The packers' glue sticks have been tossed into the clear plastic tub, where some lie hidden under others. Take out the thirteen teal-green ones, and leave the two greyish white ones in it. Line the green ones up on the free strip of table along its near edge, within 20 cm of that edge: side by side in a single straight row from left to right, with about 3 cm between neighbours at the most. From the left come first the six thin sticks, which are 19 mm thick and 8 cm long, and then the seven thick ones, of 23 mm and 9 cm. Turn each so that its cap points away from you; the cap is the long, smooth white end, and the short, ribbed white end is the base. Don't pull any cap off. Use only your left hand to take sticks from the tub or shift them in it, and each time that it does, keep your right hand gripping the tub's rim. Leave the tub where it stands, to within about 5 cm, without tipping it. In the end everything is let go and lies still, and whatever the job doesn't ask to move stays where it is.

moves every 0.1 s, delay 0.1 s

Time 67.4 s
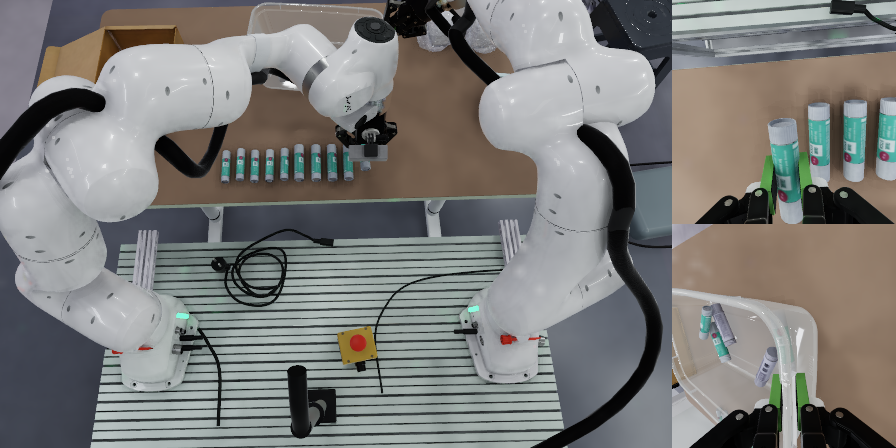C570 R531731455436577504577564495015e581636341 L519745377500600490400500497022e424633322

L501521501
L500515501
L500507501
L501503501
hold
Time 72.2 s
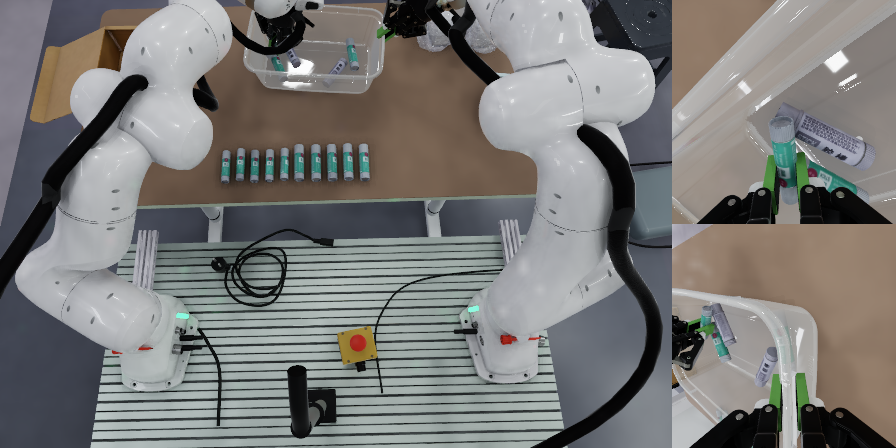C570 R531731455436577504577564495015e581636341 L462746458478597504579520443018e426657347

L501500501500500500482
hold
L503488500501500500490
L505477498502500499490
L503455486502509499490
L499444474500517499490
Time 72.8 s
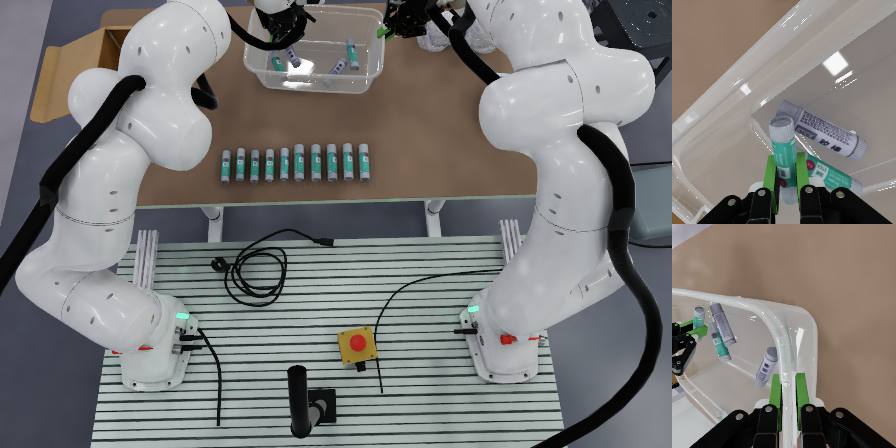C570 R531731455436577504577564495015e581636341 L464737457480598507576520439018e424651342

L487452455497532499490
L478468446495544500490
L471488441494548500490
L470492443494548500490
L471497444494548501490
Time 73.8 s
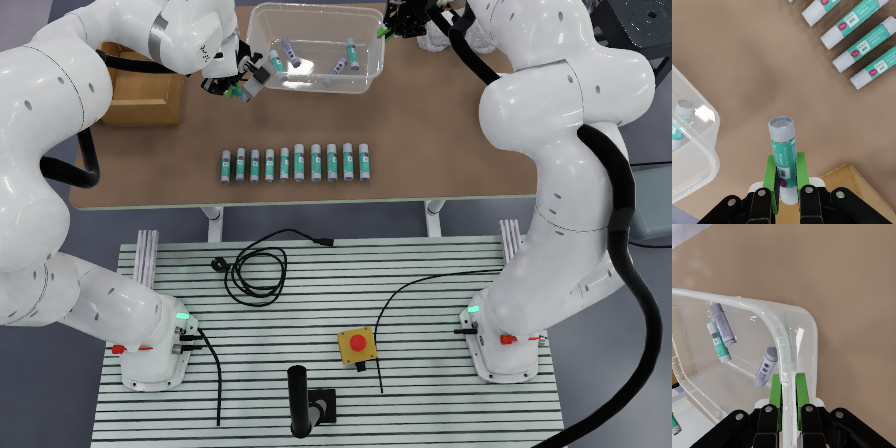C570 R531731455436577504577564495015e581636341 L440721403493599510439503421018e398619292

L479512460497542501490
L469525443497547500490
L468529444499547498490
L479541460500535499490
L486547474500524500490
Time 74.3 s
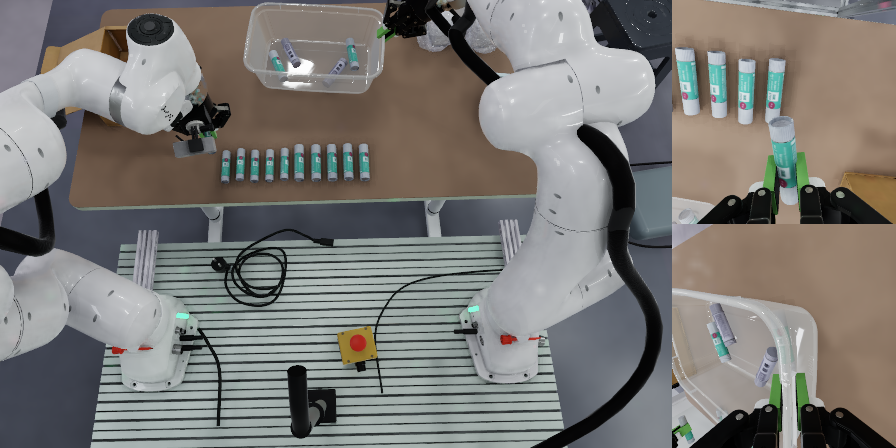C570 R531731455436577504577564495015e581636341 L428734380499600508401501485018e389619276

L494544489501513501490
L498538497500505500490
L500525503e501498524
L501518502e499499520
L501507502
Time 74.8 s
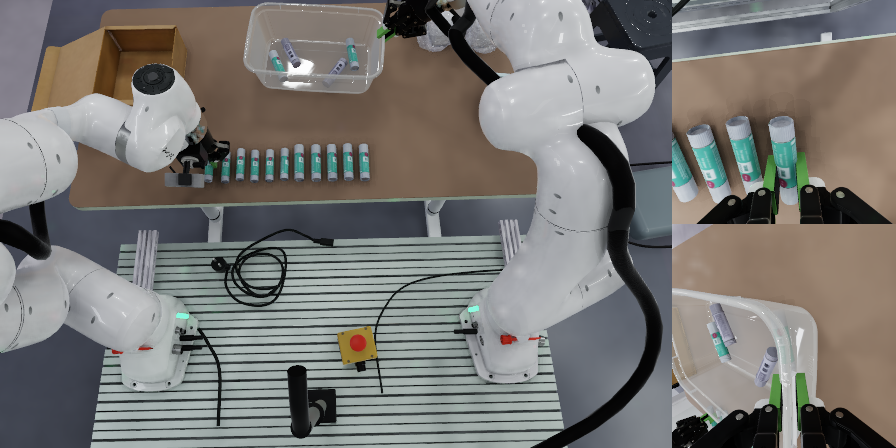C570 R531731455436577504577564495015e581636341 L427751376500600508400500497018e388619281

L500502501
hold
hold
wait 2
L500499501501500500514
L500499501501500500509
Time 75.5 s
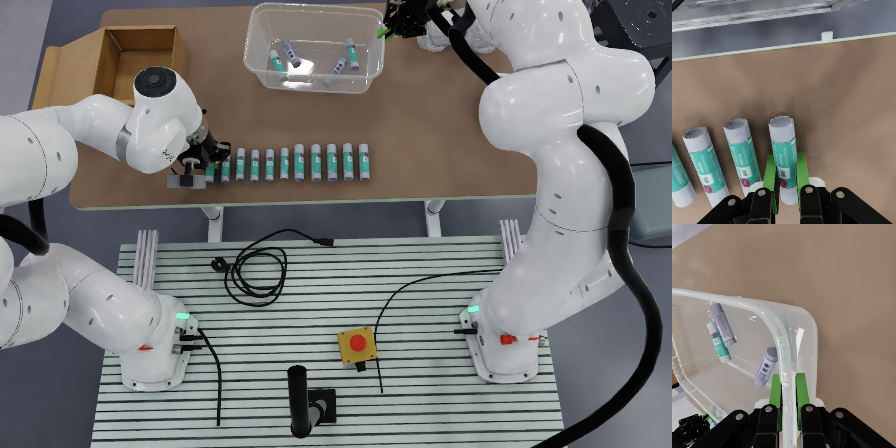C570 R531731455436577504577564495015e581636341 L427752377500600508400500497018e387619281

L500487500500500500509
L500476499
L507458512499498501517
L515450524499496501517e493501502
L528457543498494503514e513497531
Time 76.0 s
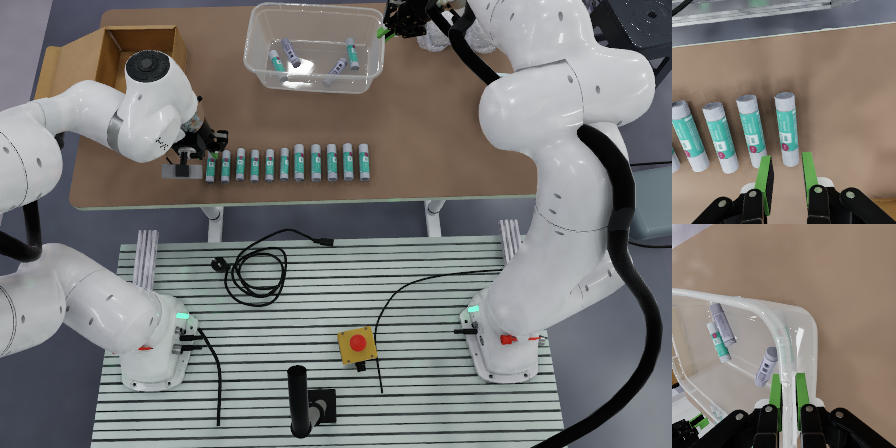C570 R531731455436577504577564495015e581636341 L429737382499600509400500494040e387620281

L533468552498493504500
L537482560498492505500
L538484560498492504500
L537485559498492504500
L537487560498492504500
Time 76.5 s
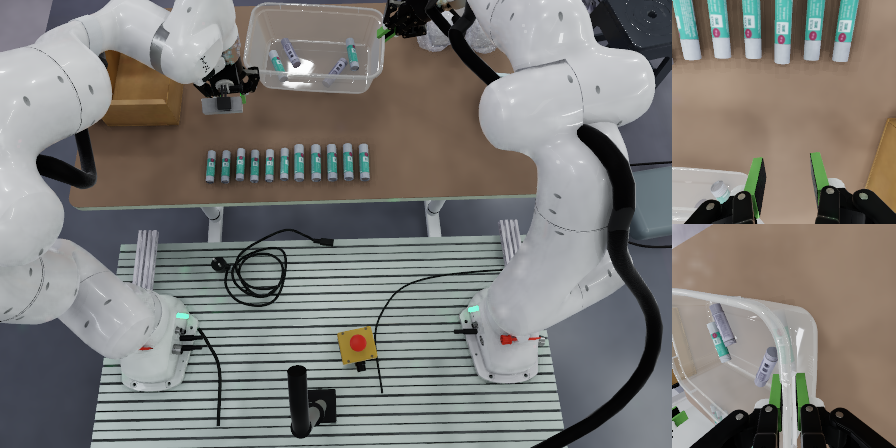C570 R531731455436577504577564495015e581636341 L446725411492599507402493480044e402622304

L538490561498492504500
L540491561498492504500
L537493559498492504500
L535495555499492504500
L521498533499495502500
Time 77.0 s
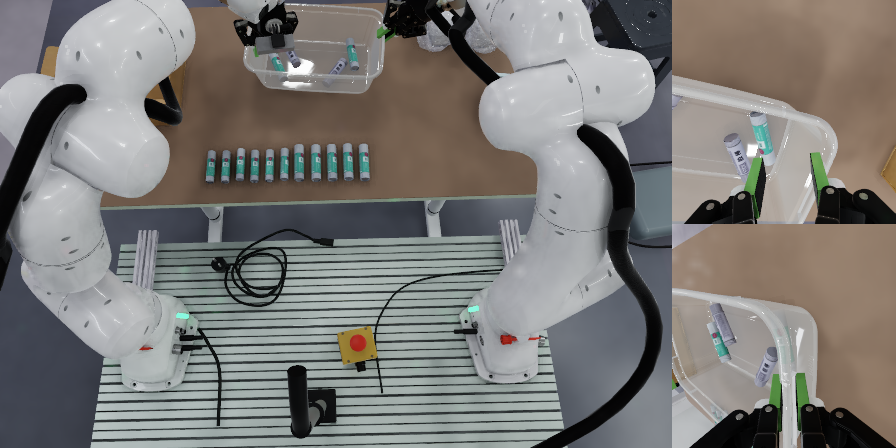C570 R531731455436577504577564495015e581636341 L464722441484599503407486466044e422637328

L512503518
L507507511499498501500
L506507510
L506506504
L501498499
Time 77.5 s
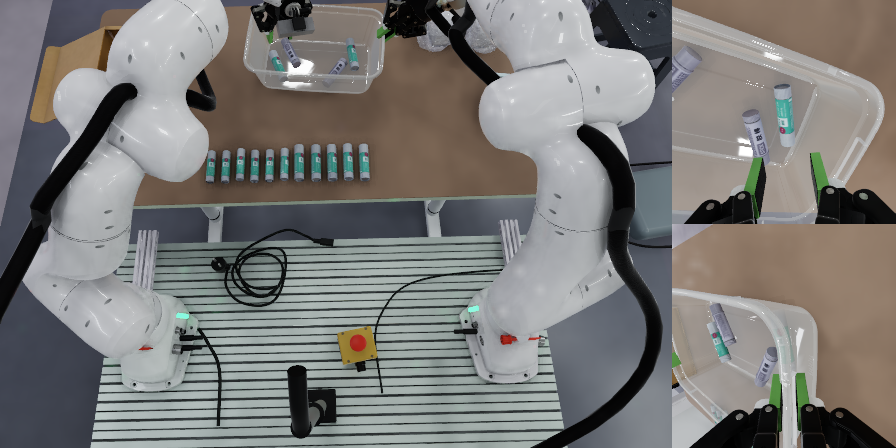C570 R531731455436577504577564495015e581636341 L468725448482598502408484463044e428648338

L499496498
L500502499
L502505500
L502503501
L502502500
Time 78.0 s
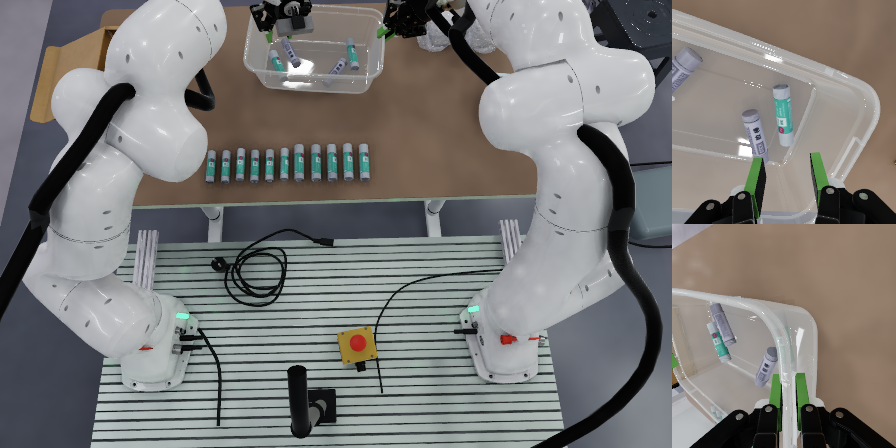C570 R531731455436577504577564495015e581636341 L468724448482598502408484463044e428647338

L502502500
L502502500
L502502500
L502502501
L502502501
L501502501
L501502500
hold
L500511500500501500489
L498519500500501500489
L496534500500501499492
L495541500
L495542499
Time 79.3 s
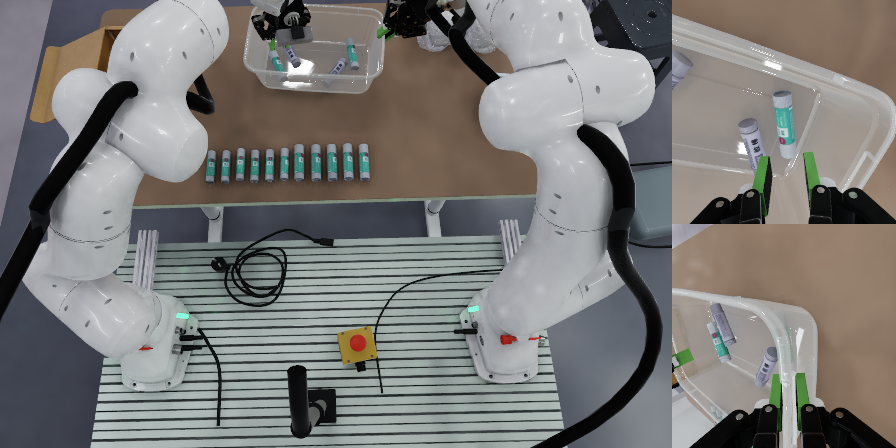C570 R531731455436577504577564495015e581636341 L466735447483598502408484464033e428648339

L496537499
L498527500
L498523501
L499517501
L499514500
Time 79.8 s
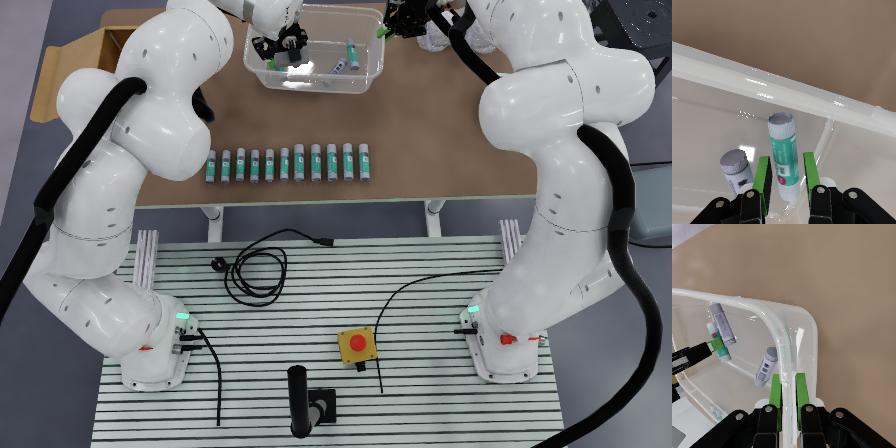C570 R531731455436577504577564495015e581636341 L464749447483598502408484464033e428649340

L500507500501500500467
L501504500501500500467
L501502500500500500470
L501501500500500500478
L500501500500500500478
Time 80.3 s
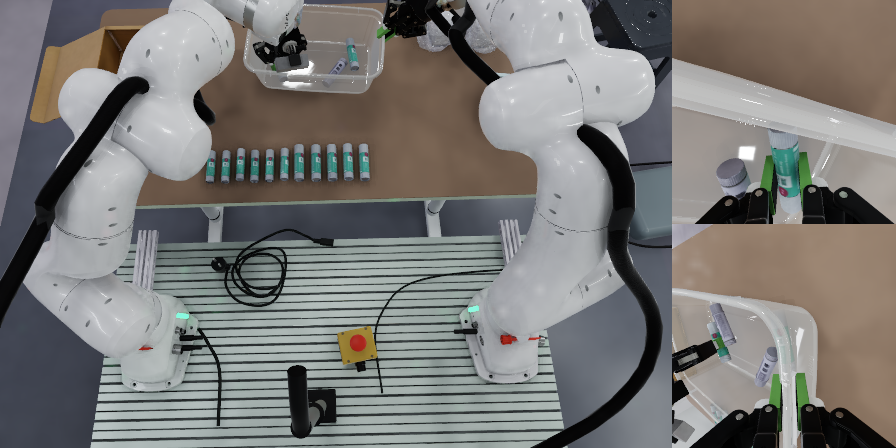C570 R531731455436577504577564495015e581636341 L464751447483598503408485464022e428649339

L500501500500500500478
L502489500
L504477500
L511454496501501500490
L516442493502501499490
L527441480502503499490
L532449470501504498490
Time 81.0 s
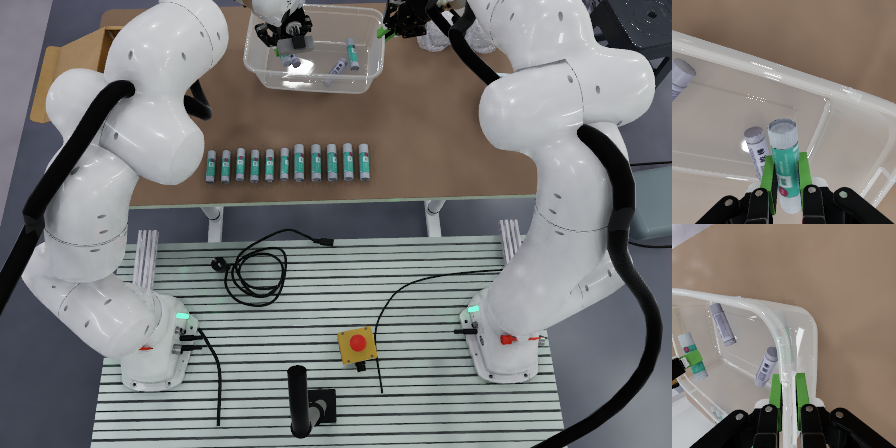C570 R531731455436577504577564495015e581636341 L471727444485599506407488466022e427643334

L542469457501506498490
L544482451500506498490
L544498446500507498490
L544505447501507497490
L542514446501507497490
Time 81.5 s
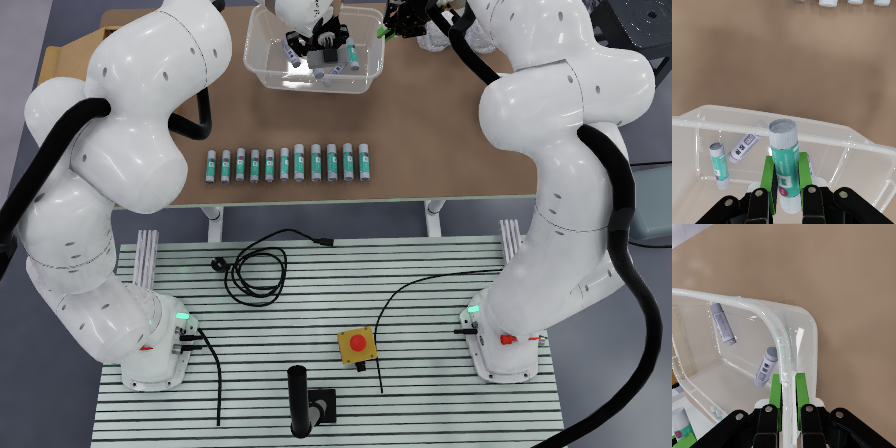C570 R531731455436577504577564495015e581636341 L495718419491599507403493478022e427635321

L542517446500507497490
L542520448500507497490
L541522448500506497490
L540526448500506497490
L539530450500506498490
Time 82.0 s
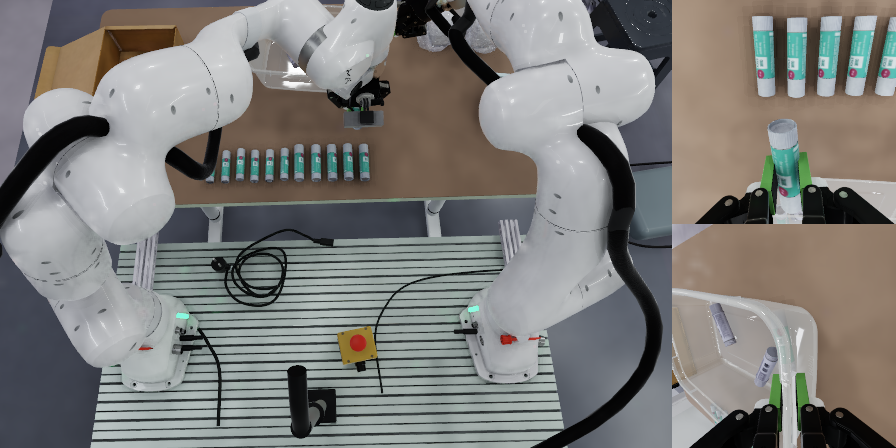C570 R531731455436577504577564495015e581636341 L517728391497600508400498491022e429632313

L533535461501505498490
L527538469501504498490
L515538485
L507535493
L502526501e506508510
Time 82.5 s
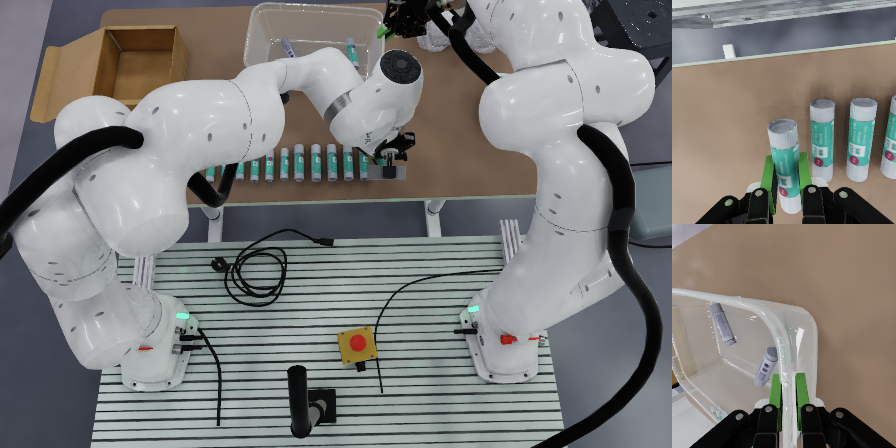C570 R531731455436577504577564495015e581636341 L529746378500600508400500496022e435634312

L501519501e503506509
L500508501
L500502500
hold
hold
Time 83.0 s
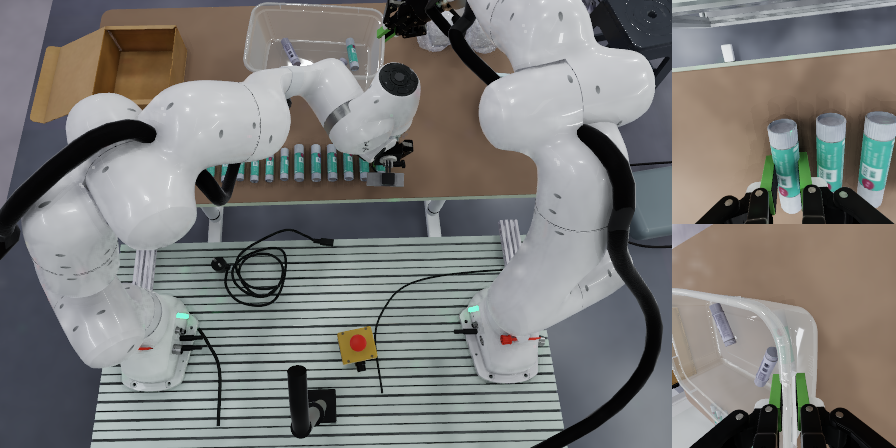C570 R531731455436577504577564495015e581636341 L529751378500600509400500496022e436636314

hold
hold
L500501500500501500514
L501500500500501500510
L501487500500501500510
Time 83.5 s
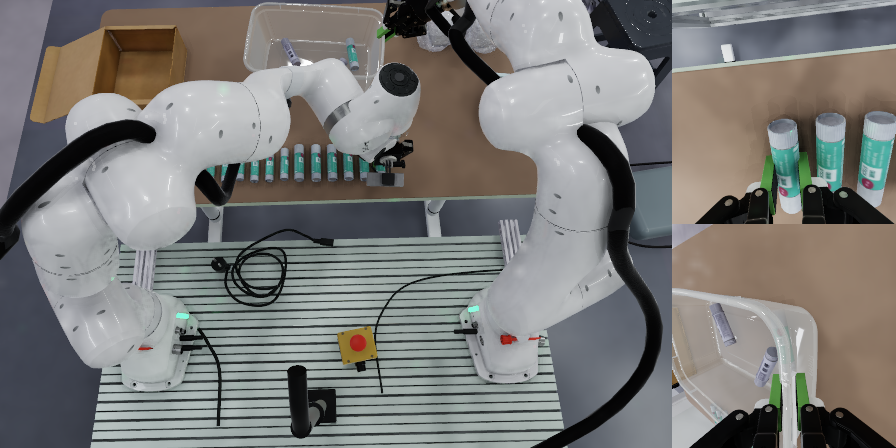C570 R531731455436577504577564495015e581636341 L529751378500600509400500497029e435635314

L501474501
L494456516500499498512
L489449532499499496512
L482458553499499493510
L482469561499499491500
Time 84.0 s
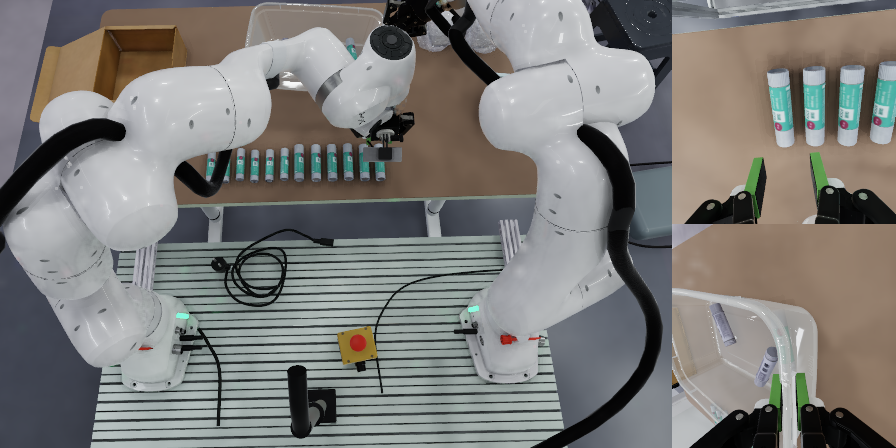C570 R531731455436577504577564495015e581636341 L525730390505599510400506495044e430632315

L482481565500499490500
L482483567500499490500
L482485568499499490500
L483487569499499489500
L483490569499499489500
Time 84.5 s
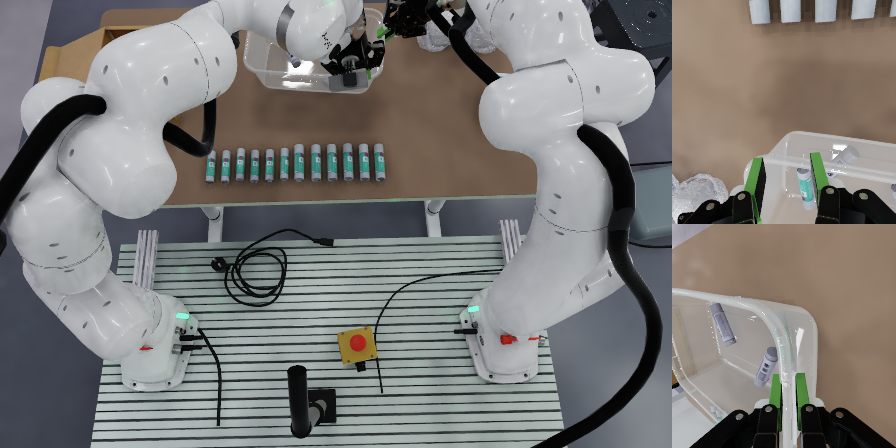C570 R531731455436577504577564495015e581636341 L513721425523597511403524492044e425636325

L483490569499499490500
L484495567498499490500
L485500565498500491500e493540547
L491512543498500494500e493534536
L496517524498500497500
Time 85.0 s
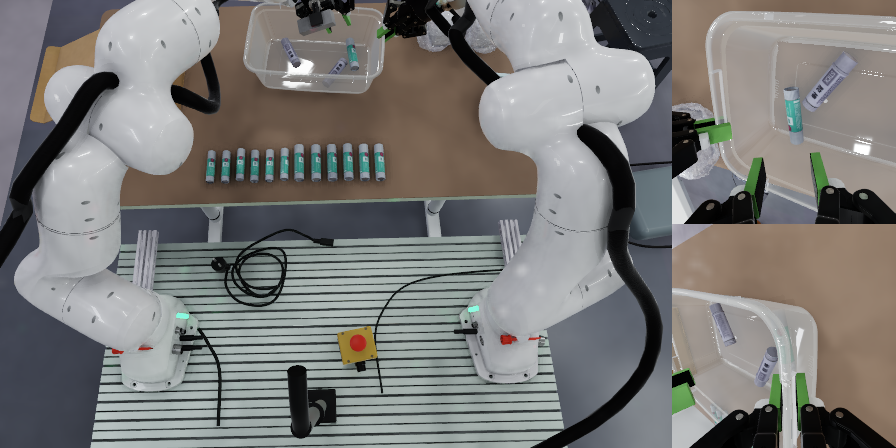C570 R531731455436577504577564495015e581636341 L502721458538592510409539488044e423648342

L504511504
L504501501
L500497501
hold
hold
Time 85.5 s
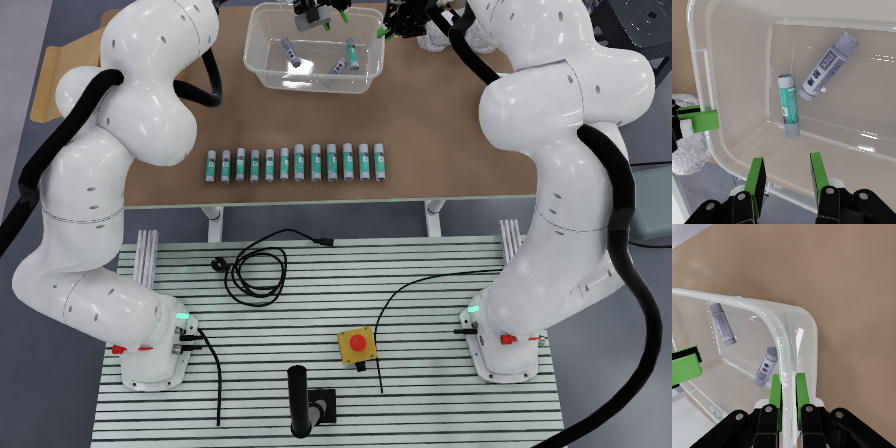C570 R531731455436577504577564495015e581636341 L503724459538592509409539489044e422653346

hold
L504509499499500500489
L507518499499500501489
L513533500498500501491
L516539501498499502500
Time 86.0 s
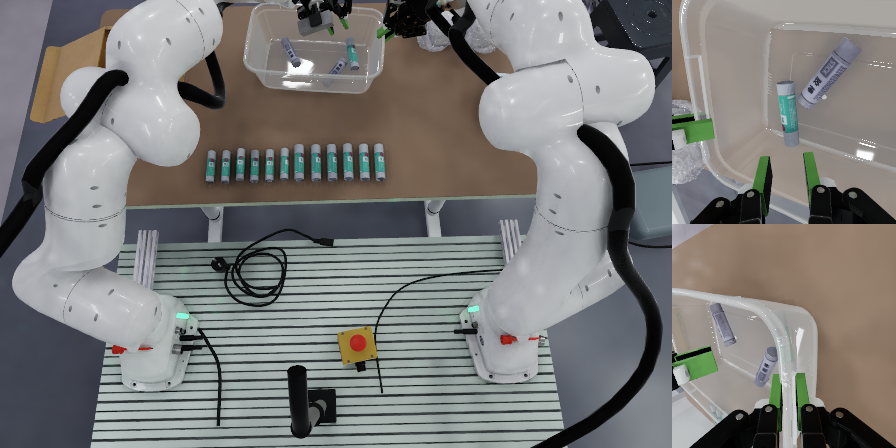C570 R531731455436577504577564495015e581636341 L505731458537592507408538488033e424657348

L515539501
L514533502499500501500e506524511
L510524502e502520510
L507520504
L506515502
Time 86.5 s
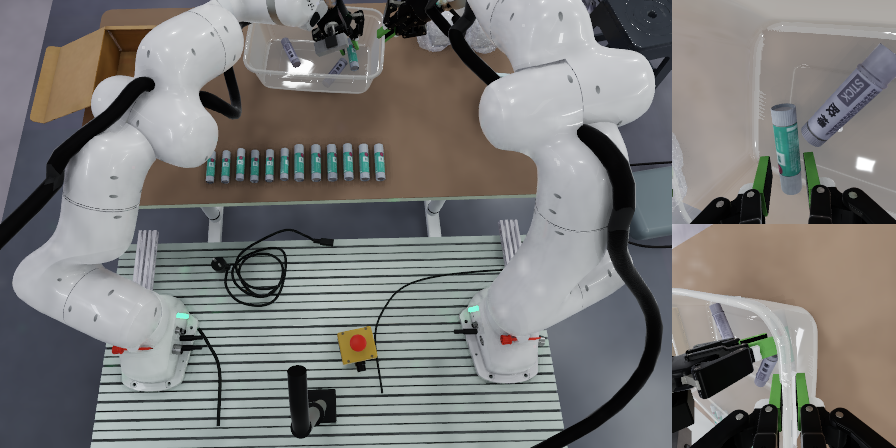C570 R531731455436577504577564495015e581636341 L511747458536593504408536487033e427667352

L507511500
L503505501500499500467
L499503502500499501467
L499502501500500501471
L499502500500500500478e496501502
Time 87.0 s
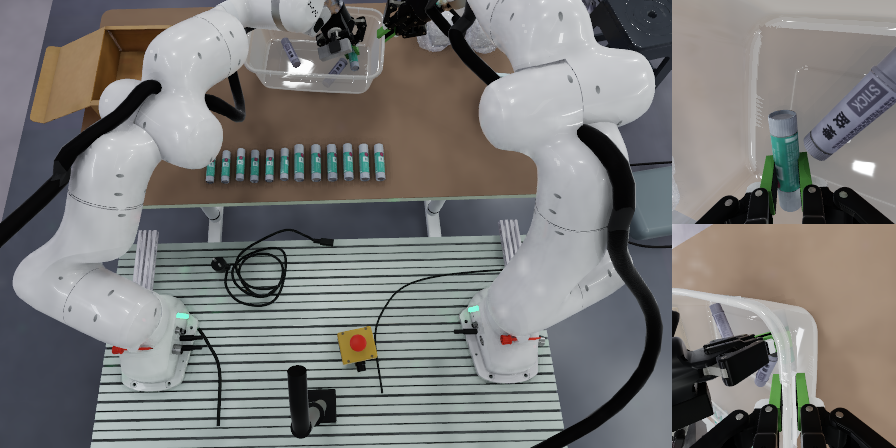C570 R531731455436577504577564495015e581636341 L513750458536593505408536486022e428669353

L499502501500500500478e496501502
L499502501500500500478
L500501500
L496491500
L492481499
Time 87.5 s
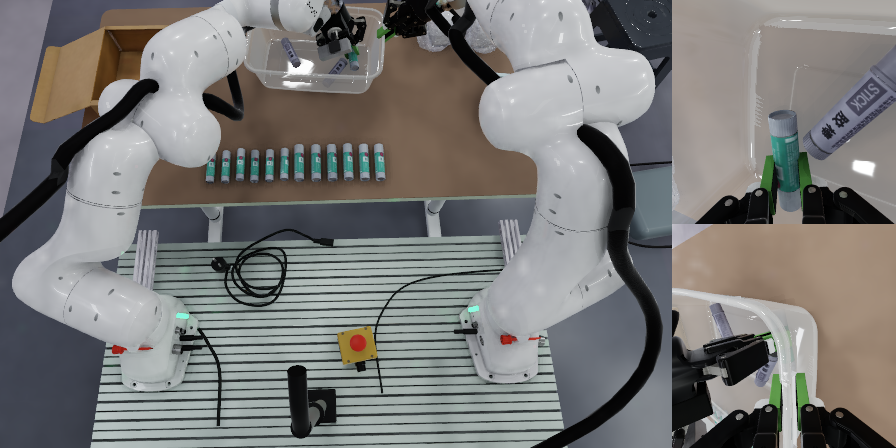C570 R531731455436577504577564495015e581636341 L513750459536593505408536486022e427667352

L485459493501500500490
L482446486501501501490
L491446467501502503490
L500454453500502505490
L513472441500501507490
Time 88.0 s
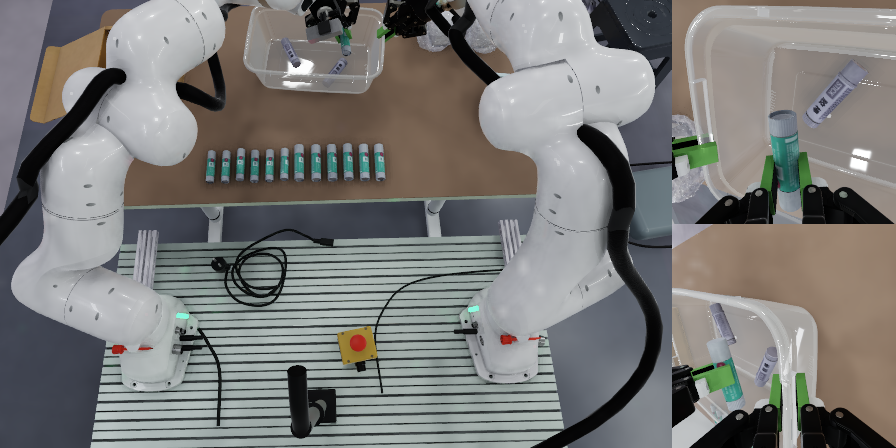C570 R531731455436577504577564495015e581636341 L509725447532594505406533488022e423651344

L518481438500502509490
L522493438500502509490
L525498439500502509490e505484477
L525503440500502509490e506489481
L526504440499502509490
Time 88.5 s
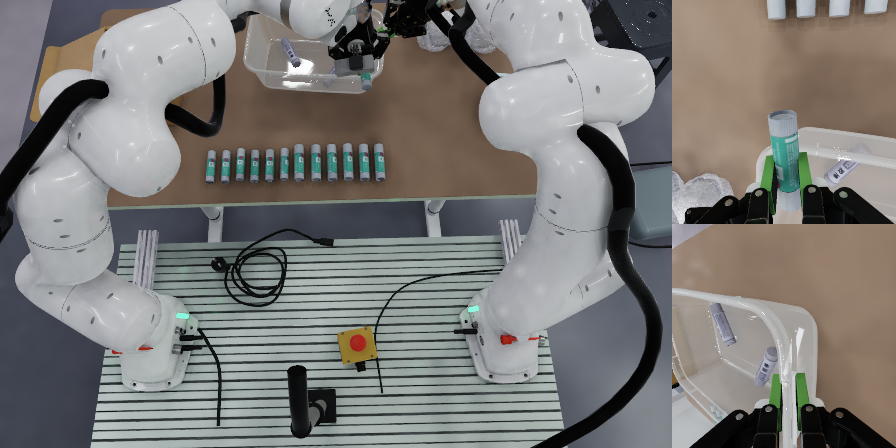C570 R531731455436577504577564495015e581636341 L522721415517598503402518492022e426639329

L527510441499502508490
L526515441499502509490
L524526447500502508490
L523532452500502507490
L517541467500501505490
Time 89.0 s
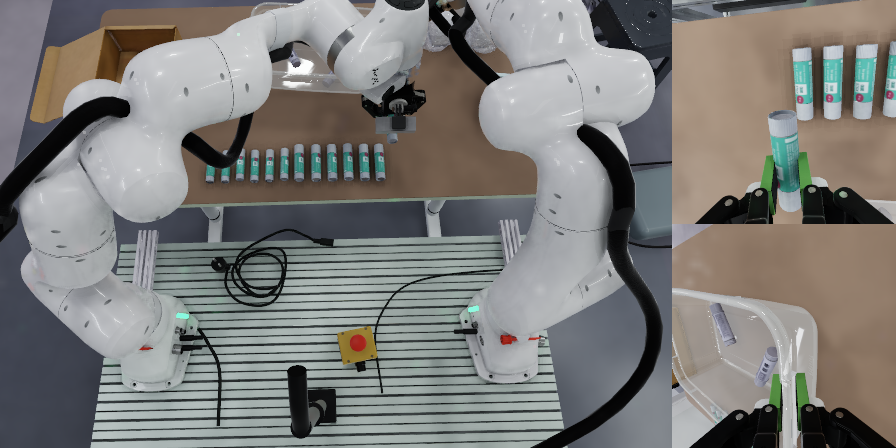C570 R531731455436577504577564495015e581636341 L536730385503600500400503496022e433639324

L511544479500501503490
L504539493
L501533498
L500521501
L501515501
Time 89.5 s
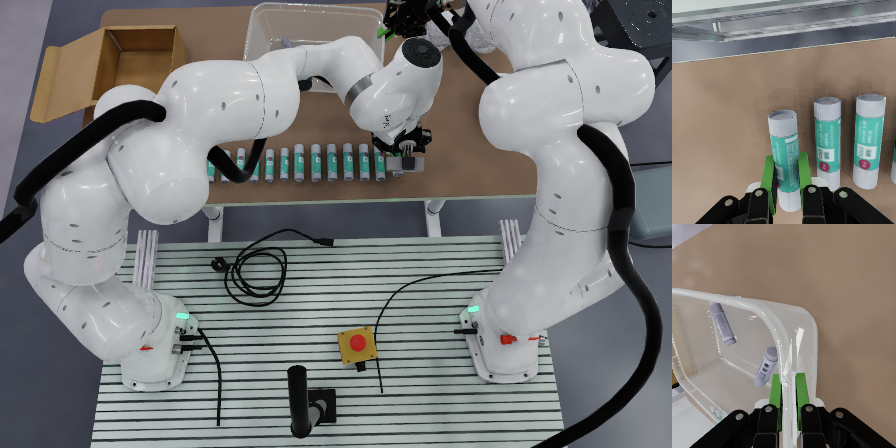C570 R531731455436577504577564495015e581636341 L538749380500600500400500497022e438643325

L501507501
L501503500
hold
hold
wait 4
R500500500500500500531 L500499500500500500514
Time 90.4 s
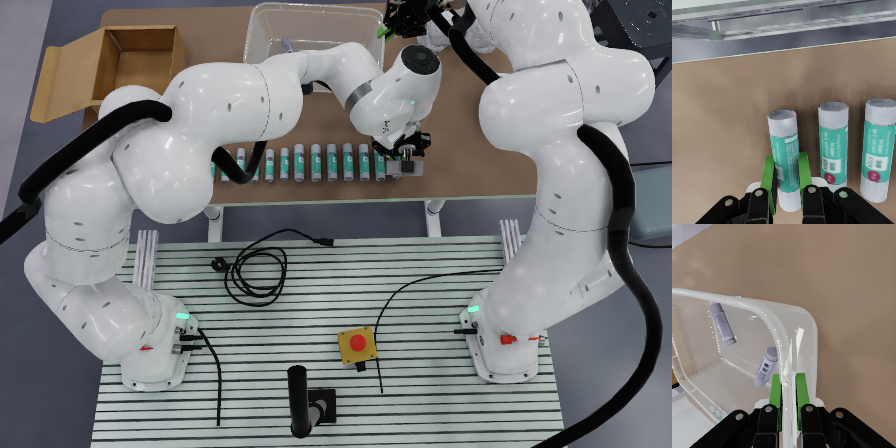C570 R531731455436577504577564495015e581636341 L539751380500600500400500497022e439644325

R500499500500500500531 L500499500500500500510
R501499499500500500531 L500486500500500500510
R501498499500499500521 L499473500
R507490498500499500512 L494448499499500501512
R514482498 L489435498499500501512
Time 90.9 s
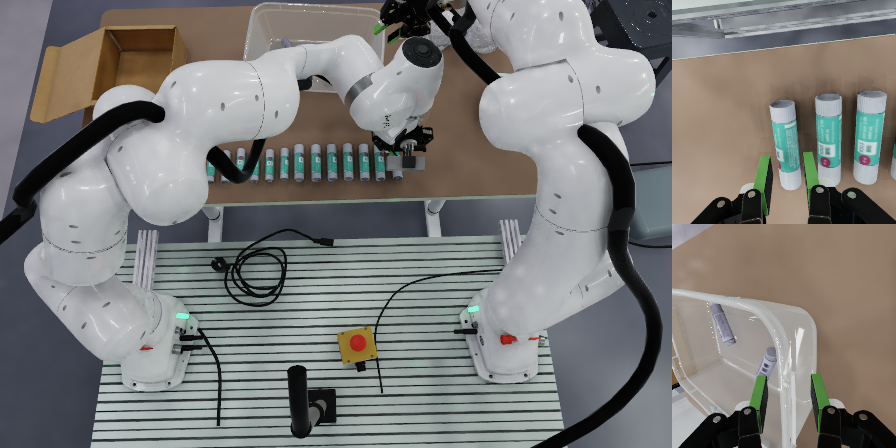C570 R532730455436577504577564495046e582635340 L538740380500600501400500497034e435640322

R523471496 L475433499499500500510
R527466495 L464441499
R523472495 L465462498
R517479496 L475476498
R507492497 L491494497
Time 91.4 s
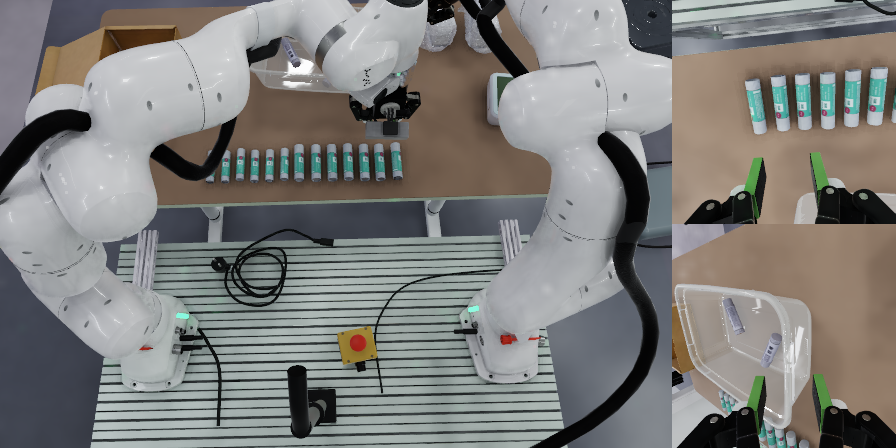C570 R543716455436577504576564495046e586632337 L524713380500600501400500496044e425630315

R501498498 L498500499
R499500498 L501502499
hold
hold
hold
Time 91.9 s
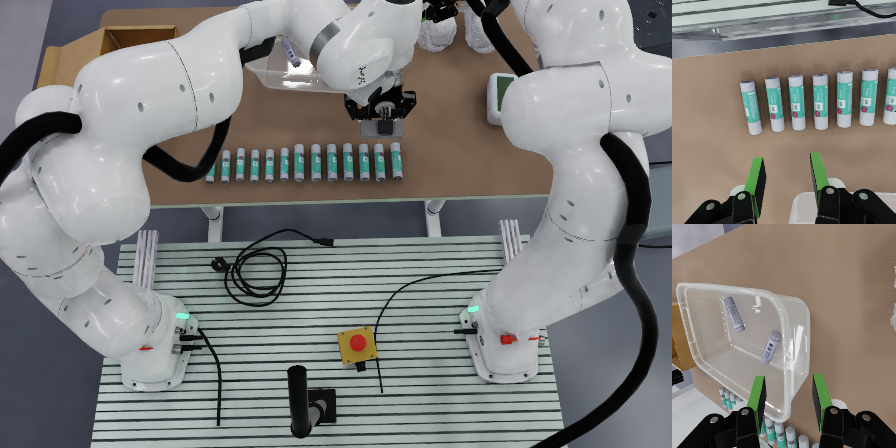C570 R544715455436577504577564495046e587631337 L524713380500600500400500496044e424629313

hold
hold
hold
hold
hold
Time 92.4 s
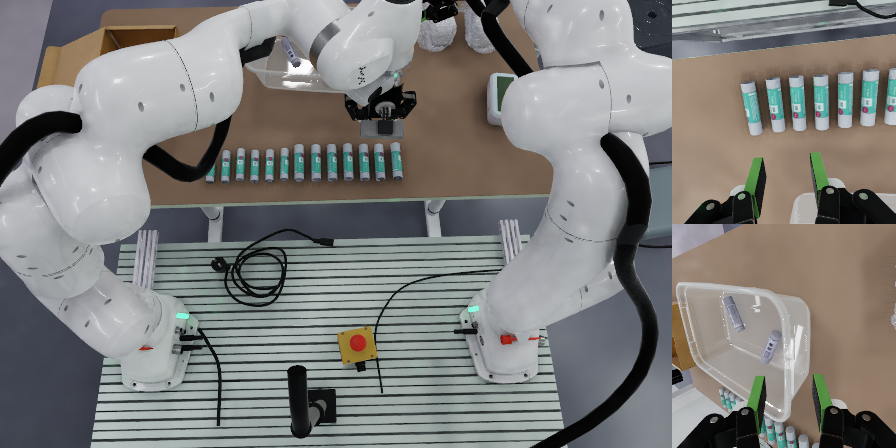C570 R543715454436577504577564495046e587631336 L524713380500600500400500497044e424629314

hold
hold
hold
hold
hold
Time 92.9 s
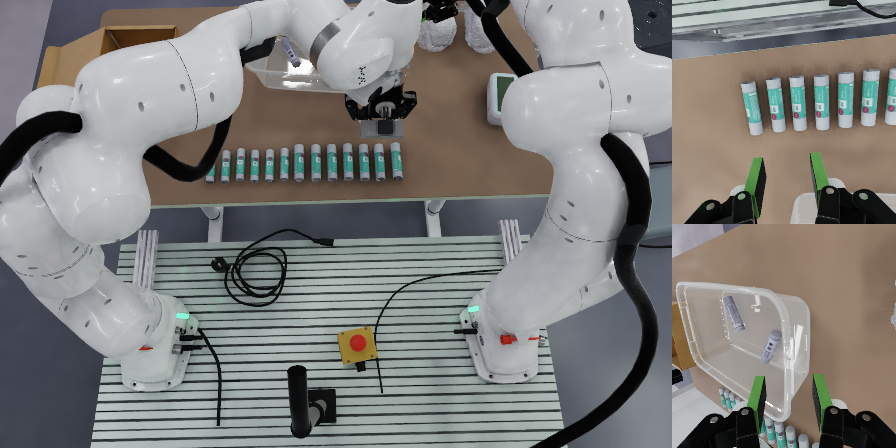C570 R543715454436577504577564495046e587631336 L524713380500600500400500497044e424629314

done
